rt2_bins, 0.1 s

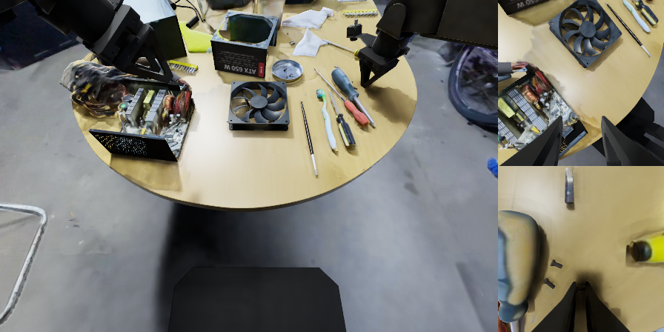R 697 -280 12, 1 0 -100, 57 -82 0, 10. L 522 169 178, 17 -45 -88, -68 -69 23, 39. Base. Camera 219 25 407, 50 0 -87, 0 -100 0

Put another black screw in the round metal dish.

0 128 128 129 128 129 128 255 128 128 128 128 128 128 152 128 128 128
